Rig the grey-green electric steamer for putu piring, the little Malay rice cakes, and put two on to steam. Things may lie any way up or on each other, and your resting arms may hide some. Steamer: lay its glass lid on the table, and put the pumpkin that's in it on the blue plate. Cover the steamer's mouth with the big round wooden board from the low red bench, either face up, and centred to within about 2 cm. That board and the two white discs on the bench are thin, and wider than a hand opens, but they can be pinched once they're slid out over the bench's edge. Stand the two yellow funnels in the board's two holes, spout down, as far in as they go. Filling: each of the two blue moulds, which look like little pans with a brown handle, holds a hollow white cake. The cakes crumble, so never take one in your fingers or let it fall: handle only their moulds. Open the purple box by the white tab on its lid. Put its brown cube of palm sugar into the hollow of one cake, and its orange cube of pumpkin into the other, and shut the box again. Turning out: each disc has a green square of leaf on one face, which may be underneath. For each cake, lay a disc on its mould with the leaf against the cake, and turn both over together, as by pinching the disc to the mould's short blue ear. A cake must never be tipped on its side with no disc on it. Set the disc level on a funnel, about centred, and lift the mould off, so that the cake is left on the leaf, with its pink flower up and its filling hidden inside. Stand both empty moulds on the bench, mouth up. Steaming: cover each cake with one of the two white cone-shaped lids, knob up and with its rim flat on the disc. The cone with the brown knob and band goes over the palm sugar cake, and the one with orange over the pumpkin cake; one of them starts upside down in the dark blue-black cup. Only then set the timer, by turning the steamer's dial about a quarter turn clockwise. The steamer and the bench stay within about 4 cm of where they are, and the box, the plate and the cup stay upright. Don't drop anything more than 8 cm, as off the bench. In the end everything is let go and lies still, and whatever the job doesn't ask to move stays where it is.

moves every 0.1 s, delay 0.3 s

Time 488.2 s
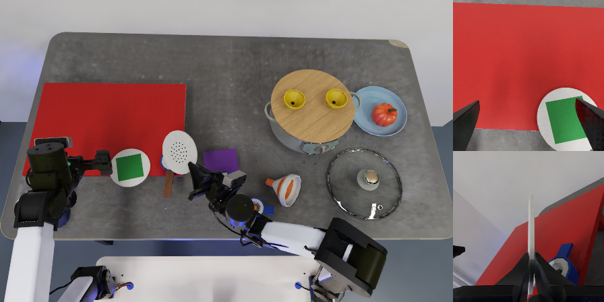C567 R483698324435502576552574543004 L419688328495571571600499507087

R502506484488504519497
R502506484488504519497
R502506484488503519497
R502502490493502513498
R502501492494502511498
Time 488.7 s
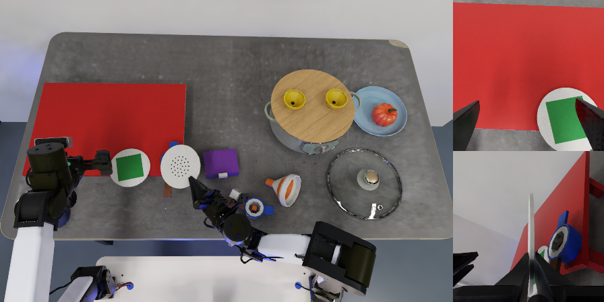C567 R483703315439502579531593521004 L419688328495571571600499507087

R501501491494502511498
R501503491494502511498
R501502493495501509498
R502500495496501507498
R501500494497501507498
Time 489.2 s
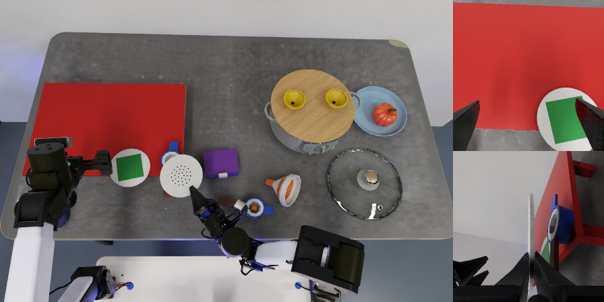C567 R483706310442501581513599508004 L419688328495571571600499507087

R500502493497501507498
R501502493496501507498
R501500495497501506498
R501498498499500503498
R501498499
